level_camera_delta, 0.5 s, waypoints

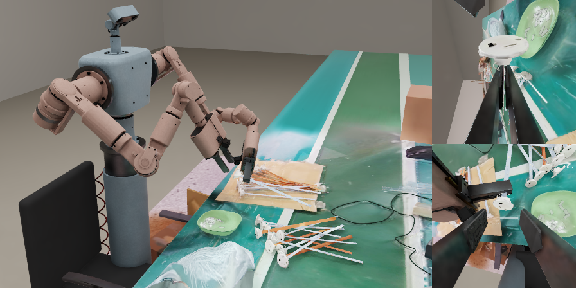R 43 672 1627, 50 86 8, -36 29 -89, 48. L 111 720 1612, -14 35 -93, -10 93 36, 2. Camera 863, 0 34 94, 100 0 0

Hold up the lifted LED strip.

R498525503490481507499 L500500500500500500498
